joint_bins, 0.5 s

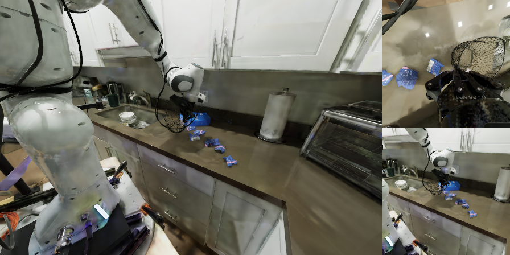R joints 12 10 -4 -129 31 141 -12, 541 129 131, 4 31 -95, 3 95 31, 4. Camera 50 -420 448, 63 63 -45, 71 -71 1

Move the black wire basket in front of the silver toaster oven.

126 125 129 129 127 124 129 0
